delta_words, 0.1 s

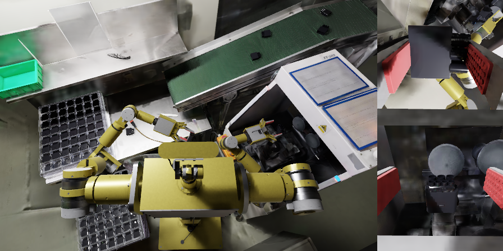R 509 1060 550, 93 13 35, 35 3 -94, 82. L 0 1035 486, 89 40 -23, 45 -63 63, 53. Camera 1341, -1 88 47, 100 1 0

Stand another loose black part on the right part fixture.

R right 1 near 1 tipnear 1 tipright 1 open 1 L down 1 away 2 tipaway 0 close 41
